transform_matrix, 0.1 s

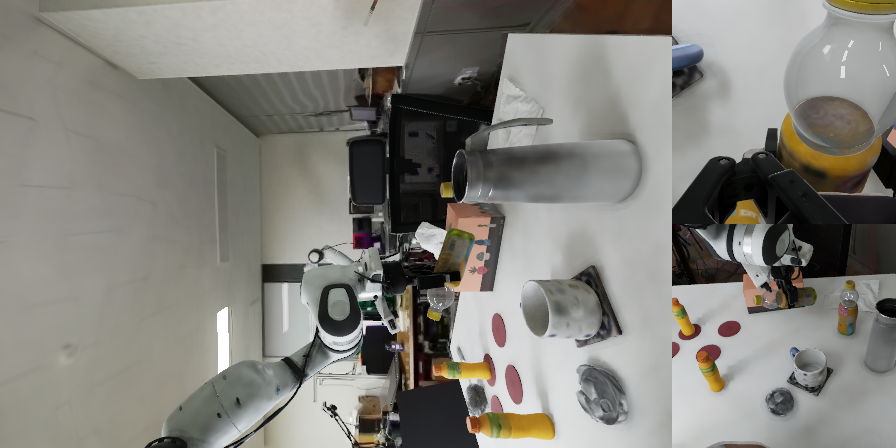R 667 -71 176, 12 0 -99, 85 52 10, 64. Camera 102 -614 386, 81 58 7, 5 6 -100
matrix: -0.519 0.846 0.120 0.667 0.852 0.523 -0.002 -0.071 -0.065 0.101 -0.993 0.176; gripper: 0.064

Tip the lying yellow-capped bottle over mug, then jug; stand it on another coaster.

matrix: -0.692 0.708 0.139 0.644 0.721 0.682 0.121 -0.071 -0.009 0.184 -0.983 0.230; gripper: 0.023
